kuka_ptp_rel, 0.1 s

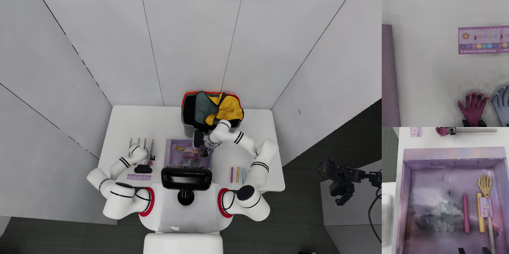R joints 58 88 -120 -90 -105 -87 153, 316 -80 159, 0 24 -97, 100 -2 -1, 27. L joints -20 -94 121 92 144 75 -38, 315 256 13, 20 -1 -98, 3 100 0, 15. Camera -104 -16 1292, 46 1 -89, 2 -100 0

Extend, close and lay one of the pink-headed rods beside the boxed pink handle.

R: PTP_REL {A1 -0.21, A2 -0.08, A3 -0.09, A4 -0.77, A5 -0.43, A6 0.13, A7 0.76}
R: GRIP(33.3)
L: PTP_REL {A1 0.00, A2 -0.02, A3 0.00, A4 0.02, A5 0.06, A6 -0.02, A7 -0.01}
L: GRIP(0.0)
